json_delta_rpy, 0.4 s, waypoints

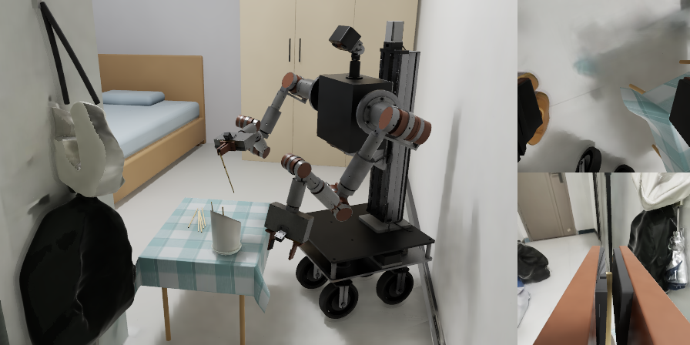R 541 24 388, 74 66 -13, 65 -75 -8, 4. L 460 444 160, 24 0 -97, 60 -78 15, 72. Camera 988 1678 923, -32 -88 -34, -94 34 0

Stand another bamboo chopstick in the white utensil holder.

{"right": {"position": {"x": 50.0, "y": 72.0, "z": 31.6}, "rotation": {"roll": 7.9, "pitch": -11.3, "yaw": 1.4}, "grip": 0.00}, "left": {"position": {"x": 0.0, "y": 0.1, "z": 0.0}}}
